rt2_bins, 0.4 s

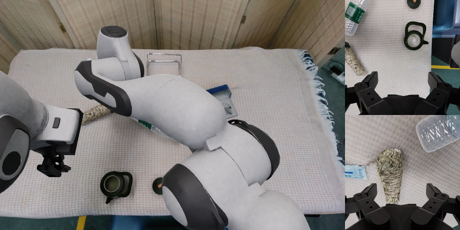R 569 255 98, -18 27 -95, -84 -54 1, 85. L 322 256 301, -2 -2 -100, -100 -3 2, 85. Camera 190 -19 858, 41 3 -91, 6 -100 0

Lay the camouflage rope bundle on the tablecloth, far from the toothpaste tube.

0 133 138 124 129 128 130 0 128 128 128 128 128 128 0
